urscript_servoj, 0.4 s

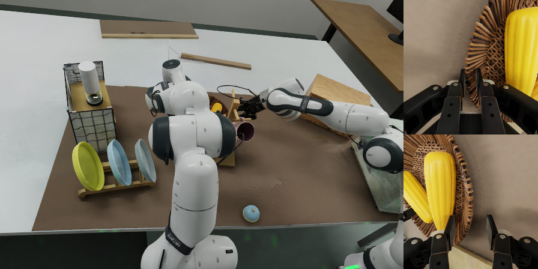R joints 16 46 16 -77 30 146 20, 707 82 66, 18 60 -78, -22 -75 -62, 42. L joints 2 28 -4 -98 -16 132 -14, 699 342 39, 12 -24 -96, 40 -88 27, 18. Camera -212 522 966, 64 -21 -74, -11 -98 18
servoj([0.2742, 0.7995, 0.2769, -1.3469, 0.5222, 2.5430, 0.3523]) # right
rq_move(132) # right
servoj([0.0267, 0.4964, -0.0783, -1.7114, -0.2861, 2.3010, -0.2509]) # left
rq_move(203) # left

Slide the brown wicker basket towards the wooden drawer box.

servoj([0.2785, 0.8216, 0.2804, -1.3137, 0.5303, 2.5476, 0.3674]) # right
rq_move(131) # right
servoj([0.0216, 0.4994, -0.0766, -1.7137, -0.2842, 2.3040, -0.2635]) # left
rq_move(255) # left
